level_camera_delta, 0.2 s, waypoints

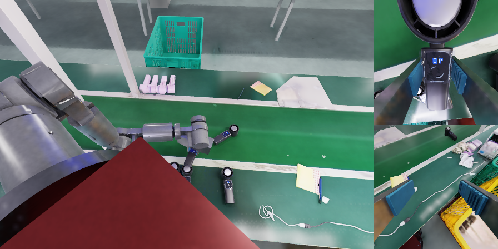R 654 648 30, 54 67 50, 70 -3 -71, 74. L 26 779 382, -3 99 13, 93 7 -37, 37. Base. Head 43 56. Camera 881, -1 82 57, 100 1 0

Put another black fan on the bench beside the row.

R500500500 L508504466502490499486 B500500500 E499500
